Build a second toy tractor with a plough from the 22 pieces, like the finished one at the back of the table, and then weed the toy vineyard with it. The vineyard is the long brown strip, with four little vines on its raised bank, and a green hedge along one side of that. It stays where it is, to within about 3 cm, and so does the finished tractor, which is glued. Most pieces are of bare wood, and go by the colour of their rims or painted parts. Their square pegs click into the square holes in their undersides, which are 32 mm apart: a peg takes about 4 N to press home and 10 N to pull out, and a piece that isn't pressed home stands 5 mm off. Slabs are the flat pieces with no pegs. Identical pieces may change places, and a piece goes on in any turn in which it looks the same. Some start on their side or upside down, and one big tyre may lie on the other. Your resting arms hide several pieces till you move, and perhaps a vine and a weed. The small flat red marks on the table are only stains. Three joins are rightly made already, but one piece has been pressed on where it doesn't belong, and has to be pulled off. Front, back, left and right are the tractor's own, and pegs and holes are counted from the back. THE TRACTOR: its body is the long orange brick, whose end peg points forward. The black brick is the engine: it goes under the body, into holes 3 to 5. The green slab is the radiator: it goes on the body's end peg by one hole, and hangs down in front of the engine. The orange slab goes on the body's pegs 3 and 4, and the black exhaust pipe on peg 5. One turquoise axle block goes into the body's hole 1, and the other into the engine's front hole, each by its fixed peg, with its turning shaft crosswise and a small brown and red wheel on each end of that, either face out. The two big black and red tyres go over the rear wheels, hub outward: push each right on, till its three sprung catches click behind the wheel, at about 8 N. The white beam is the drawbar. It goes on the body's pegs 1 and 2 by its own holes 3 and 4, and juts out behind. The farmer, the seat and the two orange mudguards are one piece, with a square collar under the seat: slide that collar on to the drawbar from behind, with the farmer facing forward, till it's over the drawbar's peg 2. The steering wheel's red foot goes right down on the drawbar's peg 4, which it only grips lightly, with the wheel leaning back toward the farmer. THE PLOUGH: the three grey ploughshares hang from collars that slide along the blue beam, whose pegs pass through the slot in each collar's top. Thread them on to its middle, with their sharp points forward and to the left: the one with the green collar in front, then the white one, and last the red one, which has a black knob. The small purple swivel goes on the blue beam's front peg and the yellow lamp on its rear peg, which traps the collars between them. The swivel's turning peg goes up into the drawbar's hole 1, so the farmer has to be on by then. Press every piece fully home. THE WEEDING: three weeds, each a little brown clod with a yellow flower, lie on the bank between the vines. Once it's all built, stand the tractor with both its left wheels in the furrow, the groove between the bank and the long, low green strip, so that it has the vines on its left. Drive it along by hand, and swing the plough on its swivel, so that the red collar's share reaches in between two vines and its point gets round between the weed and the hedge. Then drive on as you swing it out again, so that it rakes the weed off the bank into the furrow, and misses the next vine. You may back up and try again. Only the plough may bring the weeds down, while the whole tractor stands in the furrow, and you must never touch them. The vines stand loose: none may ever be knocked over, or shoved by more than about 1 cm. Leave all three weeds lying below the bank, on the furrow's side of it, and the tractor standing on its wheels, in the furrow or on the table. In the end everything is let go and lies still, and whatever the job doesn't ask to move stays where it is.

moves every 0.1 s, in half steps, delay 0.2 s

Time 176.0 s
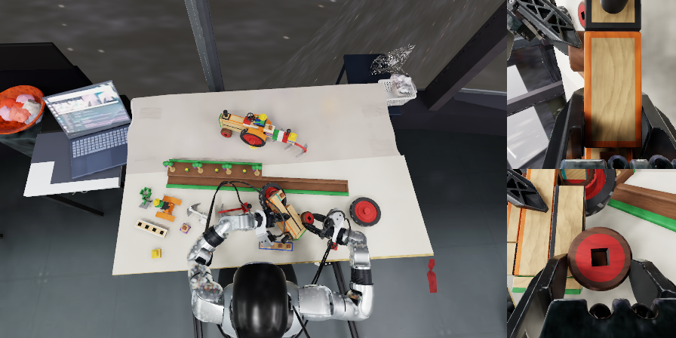C568 R544735298422538549562540568051e577716229 L527731296584553515447585500031e452721265

R500496503 L495506504
R500494503 L495506504
R500496503 L497504502
R500496503 L498504501
R501496502 L497504500
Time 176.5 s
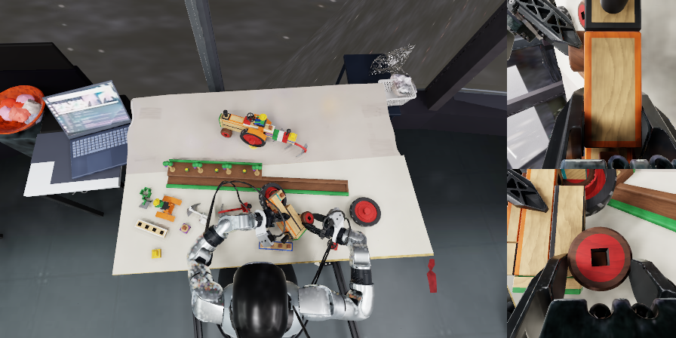C568 R544735298422538549562540567051e577716229 L527731296584553515447585500031e452720265

L497504500
L497504500
L499504498
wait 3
R500498500503500500519 L500500500
R499500498501500502519 L502498499499500498490
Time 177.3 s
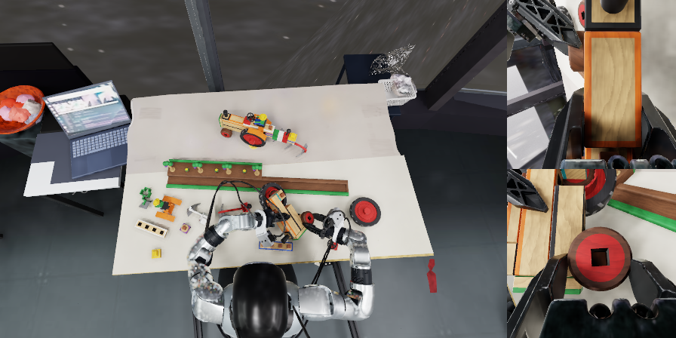C568 R544735298422538549562540568051e577716230 L527731296584553515447585501031e452720265

R502504499500500500513 L503496500
R500510497 L505486504500498493490
R515510487 L504468505500498493490
R530514473494502499500 L504448505500498493490
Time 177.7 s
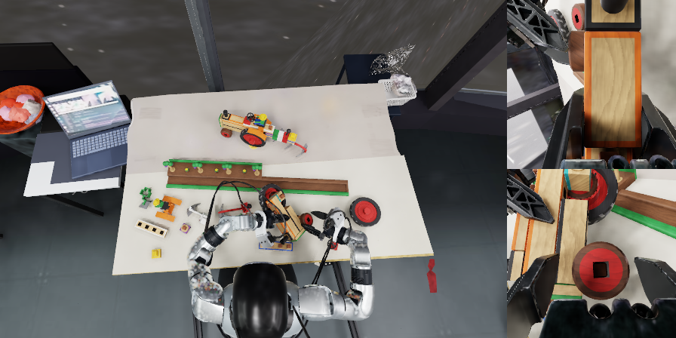C568 R544733298421535549561539570069e577716229 L527733296582555514444583501031e452720265

R545514467493504493500 L508432504501500492490
R550514471491506487500 L509428506503500493490
R554514478482508476505 L509446509505500496490
R554518486476512470505 L511456512506502498490
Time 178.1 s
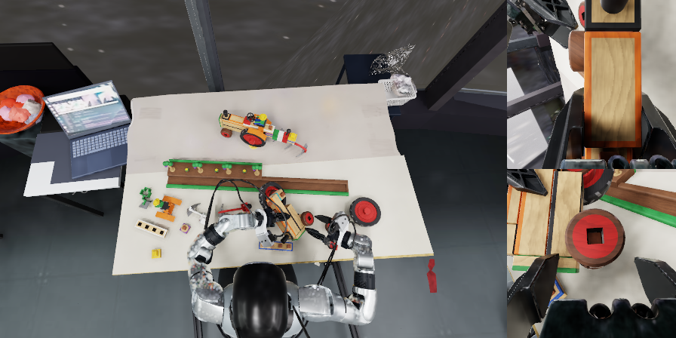C568 R548735294421537549561540568069e578714226 L527728296581556515443582501031e452718267

R550520491473516466500 L513472515508502501490
R544520493474520464500 L514484519508502504490
R540522493475520462500 L510500520509502509490
R534524493476520463500 L508506524511502509490
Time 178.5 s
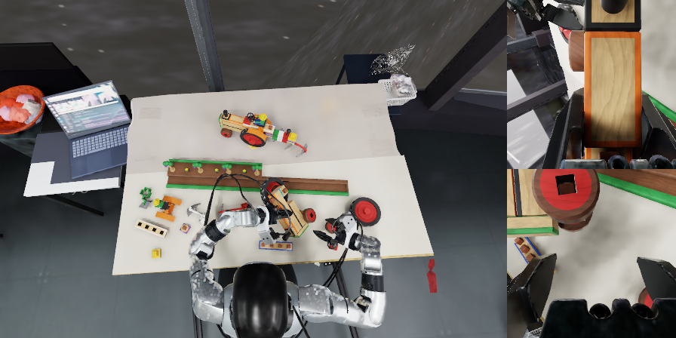C568 R557737292432556548572536560073e581708226 L528722298580558516441580505031e454715271

R535528490476518463500 L506510528511500509490
R536530489477518462500 L504512529512500506490
R541532488479516461500 L501508532512500506490
R539534486480514462500 L501504529512500503490
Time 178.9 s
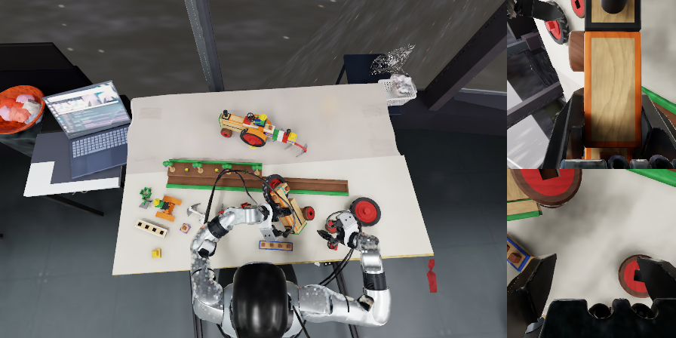C568 R563740292452575546584525548073e583704227 L529726301575564518434574510031e456713273

R533528488485510469500 L500498524511500502490
R532524489488508477500 L501492519509498499490
R530520490490508480500 L503488518508498497490
R531518492491506481500 L505484516506498495490
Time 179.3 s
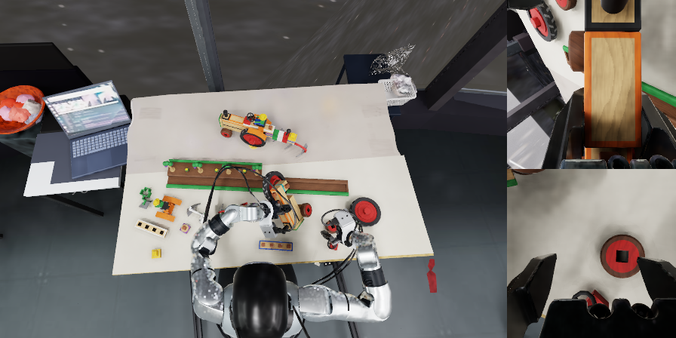C568 R567744290469586541590513541073e583703230 L528729304571567521430570515031e457711274

R530516493493506483500 L505484516505498496490
R528514494493506483500 L503484515505498496490
R529514496494508482500e504484505 L503484515505498496490
R528512494494506485500e504482502 L505484514506498495490
